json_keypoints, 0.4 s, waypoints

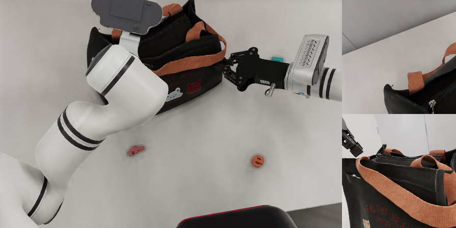R 433 -102 103, 46 81 -36, 83 -54 -16, 10. L 424 88 212, 41 2 -91, -34 -92 -17, 13. Camera 100 59 1038, 26 -4 -97, -17 -99 0
{"right": {"points": [377.6, -199.4, 146.4, 420.7, -94.2, 105.3, 445.5, -110.5, 100.6]}, "left": {"points": [374.7, 86.1, 321.2, 418.6, 73.0, 209.1, 429.9, 103.5, 214.8]}}

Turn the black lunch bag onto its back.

{"right": {"points": [377.6, -199.6, 146.3, 424.9, -97.2, 104.3, 441.4, -108.1, 101.1]}, "left": {"points": [395.7, 80.4, 305.3, 439.7, 67.8, 193.2, 450.6, 98.0, 198.8]}}
